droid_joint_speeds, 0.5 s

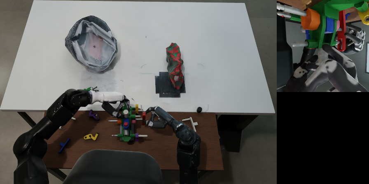R joints -28 -4 -5 -11 -35 31 60, 450 -48 122, -4 100 2, 100 4 2, 18, tips -74 91 151, -80 133 160, -83 101 130, -110 121 131, -96 103 84. L joints -58 33 -39 12 -10 8 -48, 445 26 170, -63 -73 -27, 75 -66 1, 20, tips 65 99 154, 69 143 159, 74 111 130, 101 133 132, 88 112 84. Camera 28 -40 1102, 49 2 -87, 5 -100 1

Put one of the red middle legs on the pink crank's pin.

[0.00, 0.06, -0.03, 0.00, -0.07, -0.02, 0.04, 1.00, 0.000, 0.000, 0.000, 0.000, 0.000, 0.000, 0.000, 0.000, 0.000, 0.000, 0.000, 0.000, 0.000, 0.000, 0.000, 0.01, 0.00, 0.01, 0.00, 0.00, -0.02, 0.02, 1.00, 0.000, 0.000, 0.000, 0.000, 0.000, 0.000, 0.000, 0.000, 0.000, 0.000, 0.000, 0.000, 0.000, 0.000, 0.000]
